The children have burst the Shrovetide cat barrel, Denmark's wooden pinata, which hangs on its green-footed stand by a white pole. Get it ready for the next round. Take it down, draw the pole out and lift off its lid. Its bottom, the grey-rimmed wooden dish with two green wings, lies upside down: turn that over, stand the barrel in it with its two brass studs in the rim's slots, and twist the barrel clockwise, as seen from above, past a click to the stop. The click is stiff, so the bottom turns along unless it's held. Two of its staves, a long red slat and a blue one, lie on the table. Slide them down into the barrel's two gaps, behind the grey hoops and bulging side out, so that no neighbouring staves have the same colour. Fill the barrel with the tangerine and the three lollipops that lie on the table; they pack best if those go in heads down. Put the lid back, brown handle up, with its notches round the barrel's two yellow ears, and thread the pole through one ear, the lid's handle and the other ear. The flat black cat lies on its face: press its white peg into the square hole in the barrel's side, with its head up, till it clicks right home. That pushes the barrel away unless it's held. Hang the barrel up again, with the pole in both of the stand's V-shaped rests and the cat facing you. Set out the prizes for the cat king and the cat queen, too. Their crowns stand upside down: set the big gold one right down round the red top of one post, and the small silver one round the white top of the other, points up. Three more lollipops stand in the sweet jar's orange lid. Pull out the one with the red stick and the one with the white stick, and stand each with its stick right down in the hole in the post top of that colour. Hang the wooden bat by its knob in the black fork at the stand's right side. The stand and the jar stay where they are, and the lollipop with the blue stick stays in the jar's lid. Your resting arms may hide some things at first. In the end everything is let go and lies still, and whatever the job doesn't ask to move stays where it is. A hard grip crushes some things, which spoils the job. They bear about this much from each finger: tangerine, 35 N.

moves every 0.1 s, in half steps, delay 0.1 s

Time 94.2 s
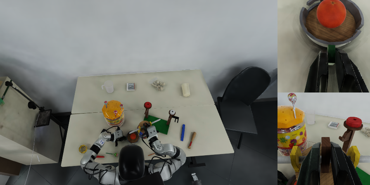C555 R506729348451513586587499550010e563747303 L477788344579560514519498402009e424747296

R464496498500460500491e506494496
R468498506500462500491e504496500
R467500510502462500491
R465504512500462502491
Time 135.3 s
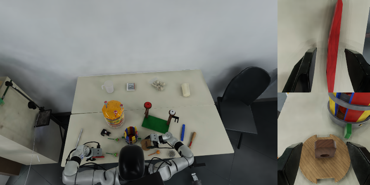C555 R512781333413549490490501599058e570736302 L425789312525597500503499400037e415716276

R498506494
R498504492
R498504494
R498502496
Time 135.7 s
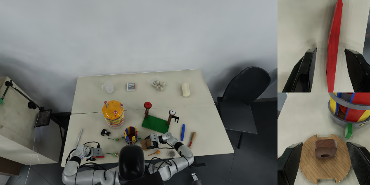C555 R512782333414549490489501599058e570736302 L425789312525597500503499400037e415716276

hold
hold
hold
hold
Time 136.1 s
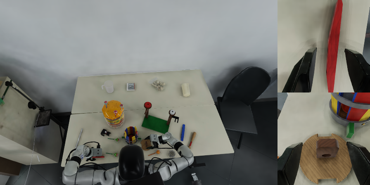C555 R512782332414550489488501599058e570736302 L425789312525597500503499400037e415717275

Le495524484
Le492548467
L501512482492500500500e492570461
L500524462482500501500e498570468
L501514478490500501500
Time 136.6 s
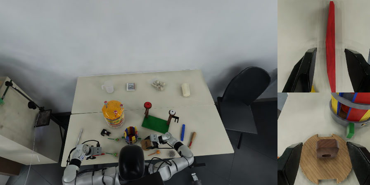C555 R512782332414550489488501599058e570736302 L425787314526597504503503400037e414723271

L505512484492502500500
L506508492
L508504500
L506500502
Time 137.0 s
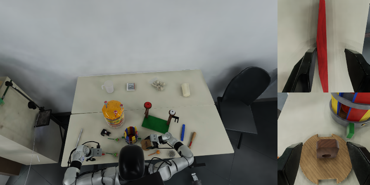C555 R512782332414550489488501599058e570736302 L425789312526597500502499400037e414727269

hold
L502498502
L502498506
L502500504
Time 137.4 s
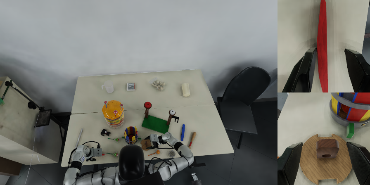C555 R512782332414550489488501599058e570736302 L426789312526597499502499400037e414728269

hold
hold
hold
hold
R500500500500500498460 L500500500500498500463
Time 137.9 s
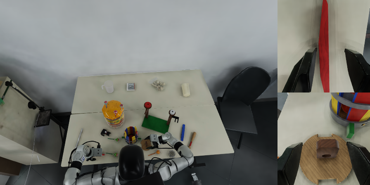C555 R512782332414550489488501599058e570736302 L426789312526597500502499400037e414728269

R500500500500500498460 L500500500500498500463
R500500500500500498460 L500500500500500500478
R502500502502500498474 L500498500500500500490
R502500502502500500474 L500498500500500500490
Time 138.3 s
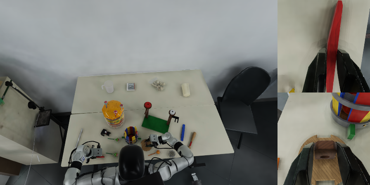C555 R512782332414550489488501599027e570736302 L426789312526597500503499400012e414728269

R502500502500500500474 L500500500500500500490
R510488507 L502470500502502500490
R517480513500504500490 L502440500
R519476513 L504426504504502498490
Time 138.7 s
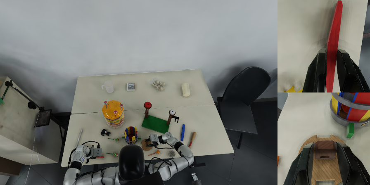C555 R514781333415551489488501599027e570735302 L425786311525597498502497400012e415728267

R533478524500514504490 L511438513514512493490
R548484531500522504490 L516456509521522491490e503492484
R558490535502530504490 L522470507525532489490e503490484
R558494533502530504490 L526474508527536490490
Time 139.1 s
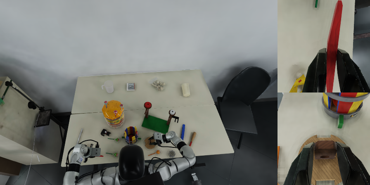C555 R521779337414551498499502600027e571733300 L427778311529596503492506400012e415727264

R546500529502524504490 L525474516533538488490
R535504524502516502490 L524480507529536488490
R521510515502508502490 L522482507529536490490e500496494
R513516511 L522482505529534490490e500492496
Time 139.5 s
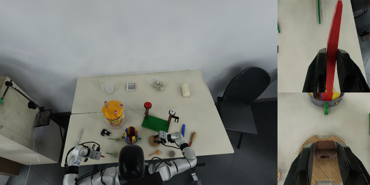C555 R528780340414551507509501600027e572734299 L432774313537592513471525408012e415728262

R508512506500504502506 L522482505527536490490
R508506502 L523478509531536490490
R506500500500502500518 L522482505527536490490
R506500500500502500518 L522484501527536490490
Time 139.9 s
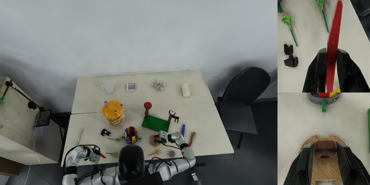C555 R528782341414550508509501600033e572734299 L435771315546587520455542422012e415728262

R514472501500502502511 L520488499523534489490
R522444499 L520488499523532489490
R516438497 L514492497516524493490
R493438490487496511500 L516490499517526491490
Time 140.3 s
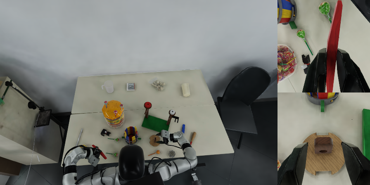C555 R532775341415552509510500599044e573730298 L439768315554581522443555439012e415730264

R477434487479494517500 L520488499521528489490
R461432482471494520500 L524486499523534489490
R453434475465492524500 L526484498525536489490
R446438473462492526496 L532482498523536489490
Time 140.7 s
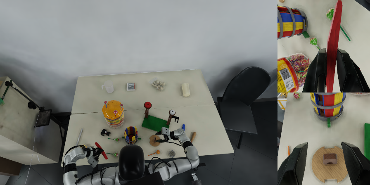C555 R527765338410544498505516599044e573725298 L442765316563574523437566459012e415732267

R448438473460492526500 L538476498523534489490
R448438473461490524495 L546470499523534489490
R448436473460490526500 L554464501523536489490
R448436473460490526500 L564456502525538489490
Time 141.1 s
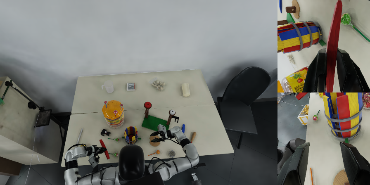C555 R518754334406529485496537593038e573724300 L450760317572566521435575484012e415734272

R448436473460490526500 L570454500523536489490
R448434473462490526500 L578448501523536489490
R448434473460490526500 L584444503523536491490
R449434479460490526495e491518517 L586442503521536491490
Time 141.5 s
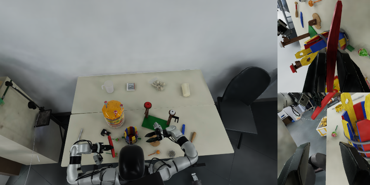C555 R509744329404511474485556581038e571724303 L464750319580558515441579514012e415734279

R449432483460490526495e487524521 L586444503518534493490
R458428506462490526500 L588446503516534493490
R464426526465490524500 L588448503516534493490
R473424556463492524500 L588448503515534491490
